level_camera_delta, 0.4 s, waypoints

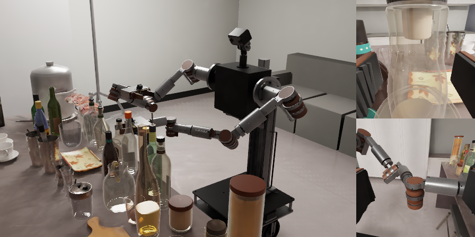R -172 570 1927, 70 0 -72, -72 0 -70, 72. L -284 660 1655, -87 0 -49, -49 1 87, 57. Base. Camera 842, 0 34 94, 100 0 0

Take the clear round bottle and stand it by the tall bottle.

R500500500500500500501 L499502500500501501515 B500500500
